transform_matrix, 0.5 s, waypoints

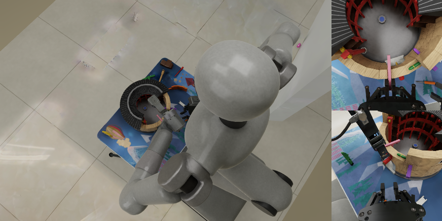R 194 -84 84, 46 68 -57, 83 -56 0, 19. L 243 16 93, 27 -5 -96, -20 -98 0, 5. Camera 14 285 1431, 19 -23 -95, -78 -63 0
right matrix: 0.319 0.826 0.465 0.194 0.473 -0.564 0.677 -0.084 0.821 0.004 -0.571 0.084; gripper: 0.019
left matrix: 0.943 -0.199 0.268 0.243 -0.191 -0.980 -0.054 0.016 0.273 -0.001 -0.962 0.093; gripper: 0.005

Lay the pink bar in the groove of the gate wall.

right matrix: 0.319 0.826 0.465 0.194 0.473 -0.564 0.677 -0.084 0.821 0.004 -0.570 0.084; gripper: 0.018
left matrix: 0.948 -0.199 0.247 0.240 -0.191 -0.980 -0.055 0.017 0.254 0.005 -0.967 0.099; gripper: 0.000
